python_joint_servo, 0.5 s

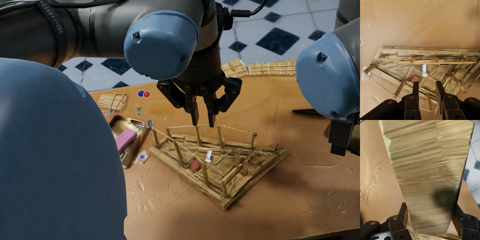R joints -62 -95 -114 -63 94 145, 463 -183 125, -8 4 -100, -88 47 9, 55. L joints -104 -111 -97 -62 90 1, 546 25 115, 0 -1 -100, -29 -96 0, 23. Camera -2 18 714, 68 6 -74, -5 -99 -13
right.servo_j([-1.080, -1.661, -1.998, -1.106, 1.643, 2.535])
right.gripper.move(0.055)
left.servo_j([-1.821, -1.941, -1.685, -1.083, 1.573, 0.021])
left.gripper.move(0.023)

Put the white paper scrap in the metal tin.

right.gripper.move(0.040)
left.servo_j([-1.821, -1.997, -1.736, -0.980, 1.572, 0.030])
